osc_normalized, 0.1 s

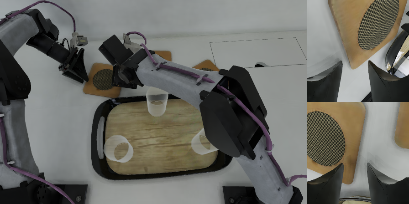R 392 130 27, 48 30 -82, 2 -94 -33, 38. L 414 286 26, -15 -63 -76, -21 -73 65, 42. Camera 72 1 576, 40 1 -92, 1 -100 -1

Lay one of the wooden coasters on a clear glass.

[0.001, 0.002, -0.005, 0.000, 0.000, 0.000, 0.12, 0.000, 0.000, -0.006, 0.002, 0.005, 0.001, 0.02]
